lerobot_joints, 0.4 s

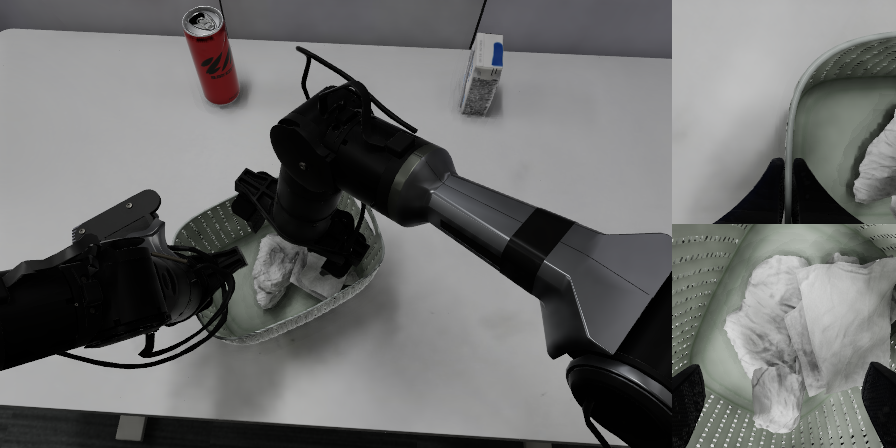R joints 51 118 -97 3 65 76, 272 53 130, 4 18 -98, -44 -88 -18, 82. L joints -51 78 -41 26 48 -96, 212 158 123, 34 5 -94, 51 -85 14, 3. Camera 24 -12 678, 45 3 -89, 8 -100 0
{"right_j1.pos": 51.0, "right_j2.pos": 117.6, "right_j3.pos": -97.5, "right_j4.pos": 3.2, "right_j5.pos": 65.1, "right_j6.pos": 75.6, "right_grip.pos": 82, "left_j1.pos": -50.8, "left_j2.pos": 78.3, "left_j3.pos": -41.1, "left_j4.pos": 26.3, "left_j5.pos": 48.1, "left_j6.pos": -95.9, "left_grip.pos": 3}

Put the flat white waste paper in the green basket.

{"right_j1.pos": 52.2, "right_j2.pos": 111.6, "right_j3.pos": -96.9, "right_j4.pos": -0.1, "right_j5.pos": 65.1, "right_j6.pos": 72.4, "right_grip.pos": 83, "left_j1.pos": -50.8, "left_j2.pos": 78.3, "left_j3.pos": -41.1, "left_j4.pos": 26.3, "left_j5.pos": 48.1, "left_j6.pos": -95.9, "left_grip.pos": 0}
